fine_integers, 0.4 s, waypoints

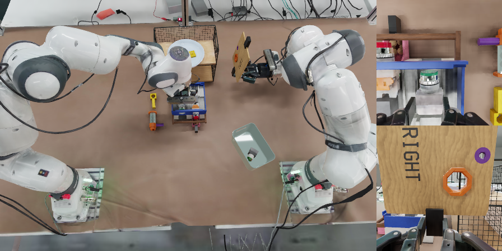R 500 -237 137, -3 100 0, 100 3 0, 26. L 378 36 90, 2 0 -100, 0 100 0, 39. Camera -185 17 1055, 40 -1 -91, -4 -100 -1
49959,-23709,13720,-11856,-12185,-11901,2645,37784,3584,9021,-40,31250,48,3870

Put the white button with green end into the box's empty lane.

49963,-23713,13718,-11854,-12187,-11902,0,37725,3562,8300,-24,31255,34,28
